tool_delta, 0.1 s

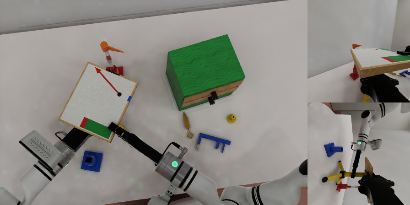R -96 749 139, -83 0 56, -1 -100 -1, 12. L -136 825 205, 59 21 78, 80 0 -61, 23. Camera 935, 0 97 26, 100 0 0

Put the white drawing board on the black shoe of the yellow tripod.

R505501502500493502488 L500500500500500500477
